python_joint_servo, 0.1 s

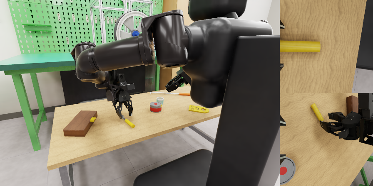R joints -61 -61 72 -147 -98 44 -34, 300 -13 -131, 38 64 -67, 86 -50 0, 44. L joints -72 50 -98 -81 -1 -50 -81, 355 237 -278, -38 -6 -92, -16 99 0, 52. Camera -348 493 120, 85 -42 -33, -44 -90 0
right.servo_j([-1.063, -1.066, 1.260, -2.572, -1.707, 0.769, -0.592])
right.gripper.move(0.044)
left.servo_j([-1.256, 0.870, -1.708, -1.407, -0.020, -0.880, -1.411])
left.gripper.move(0.052)

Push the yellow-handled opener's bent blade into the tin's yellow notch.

right.gripper.move(0.043)
left.servo_j([-1.244, 0.859, -1.710, -1.387, -0.033, -0.891, -1.399])
